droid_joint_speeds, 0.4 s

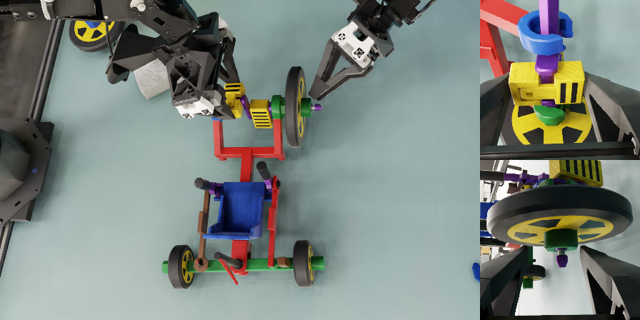R joints -49 21 40 82 75 -79, 103 -116 86, -63 72 -30, 42 -1 -91, 39. L joints 16 16 8 -18 54 -156, 86 12 107, -15 -26 -95, 99 -1 -16, 51. Camera -244 -205 707, 34 29 -89, 10 -96 -27

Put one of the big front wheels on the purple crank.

[-0.05, -0.01, 0.00, -0.05, 0.03, 0.01, 0.43, 0.00, 0.00, 0.00, 0.00, -0.01, 0.00, 0.42]
